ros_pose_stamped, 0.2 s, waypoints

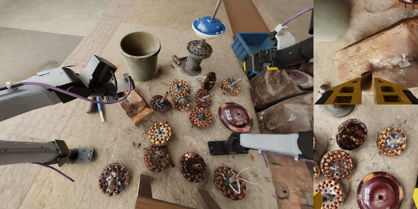R 277 -445 315, 46 -1 -89, 1 -100 1, 93. L 271 138 188, 51 -29 -81, -85 -28 -44, 9. Camera -33 -5 617, 45 -5 -89, -5 -100 3
right_pose: {position: {x: 0.2772, y: -0.4446, z: 0.3150}, orientation: {x: 0.972, y: 0.008, z: 0.236, w: 0.005}}
right_gripper: {position: 0.0930}
left_pose: {position: {x: 0.2714, y: 0.1380, z: 0.1877}, orientation: {x: -0.741, y: 0.596, z: -0.304, w: 0.051}}
left_gripper: {position: 0.0086}

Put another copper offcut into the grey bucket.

right_pose: {position: {x: 0.2772, y: -0.4445, z: 0.3152}, orientation: {x: 0.972, y: 0.008, z: 0.236, w: 0.005}}
left_pose: {position: {x: 0.3243, y: 0.1224, z: 0.2381}, orientation: {x: -0.760, y: 0.528, z: -0.379, w: 0.025}}
left_gripper: {position: 0.0000}
